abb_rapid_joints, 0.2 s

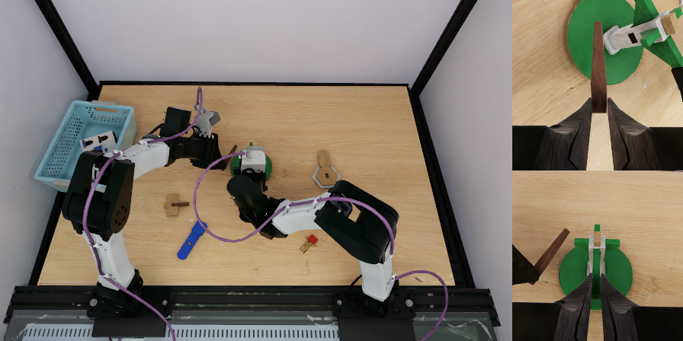R joints 58 112 53 39 56 16, 354 6 111, 98 1 -18, 1 -100 1, 8. L joints -16 108 65 -8 36 -4, 382 94 74, 33 -69 -64, -51 -70 50, 15. Camera -152 0 963, 50 -1 -87, 0 -100 1
T_ROB_R: MoveAbsJ [58.4,112.4,52.9,39.3,55.8,15.7], vmax, fine, tool0;
T_ROB_R: g_MoveTo 7.6;
T_ROB_L: MoveAbsJ [-15.6,108.5,64.7,-7.9,35.9,-4.5], vmax, fine, tool0;
T_ROB_L: g_MoveTo 15.4;

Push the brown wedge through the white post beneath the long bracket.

T_ROB_R: MoveAbsJ [58.5,113.4,52.4,42.0,55.7,14.1], vmax, fine, tool0;
T_ROB_R: g_MoveTo 0.0;
T_ROB_L: g_MoveTo 0.0;
